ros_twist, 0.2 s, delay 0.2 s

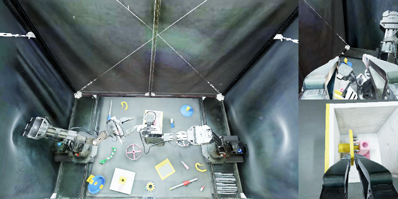R 166 8 94, 72 -7 -69, -10 -100 0, 4. L 73 101 364, 43 -90 6, -90 -43 -2, 41. Camera -230 48 1236, 46 -3 -89, 0 -100 3

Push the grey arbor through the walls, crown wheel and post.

right_twist: {linear: {x: 0.000, y: 0.000, z: 0.000}, angular: {x: 0.00, y: 0.00, z: 0.00}}
right_gripper: {position: 0.000}
left_twist: {linear: {x: 0.078, y: 0.027, z: -0.122}, angular: {x: 0.21, y: 0.34, z: 0.31}}
left_gripper: {position: 0.042}
